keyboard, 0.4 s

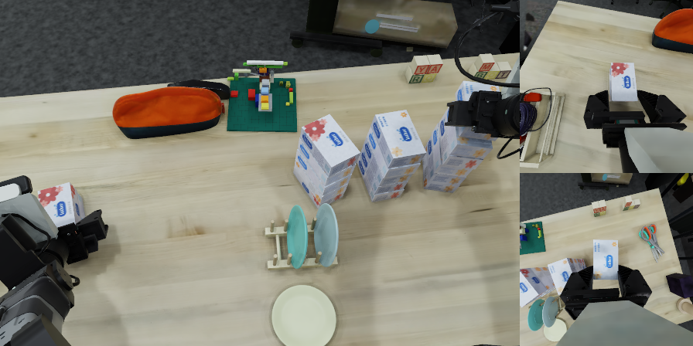R 378 569 426, 8 82 56, 99 -2 -11, 58. L -369 718 291, -25 66 71, 94 -1 34, 80. Camera 768, 0 87 49, 100 0 0

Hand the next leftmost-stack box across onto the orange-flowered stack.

R> x16
